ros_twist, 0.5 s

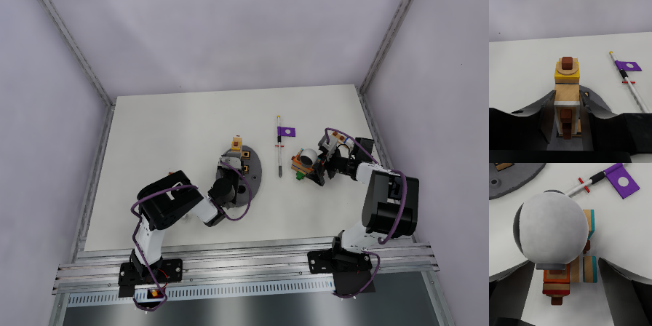R 330 -272 57, 54 70 -47, 79 -61 0, 92. L 357 16 113, 98 -16 8, -16 -99 1, 31. Camera -179 4 974, 50 -2 -86, -6 -100 -1

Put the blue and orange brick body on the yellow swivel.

right_twist: {linear: {x: 0.003, y: 0.008, z: -0.007}, angular: {x: 0.01, y: 0.00, z: 0.00}}
right_gripper: {position: 0.092}
left_twist: {linear: {x: 0.000, y: 0.000, z: -0.001}, angular: {x: 0.00, y: 0.00, z: 0.00}}
left_gripper: {position: 0.000}
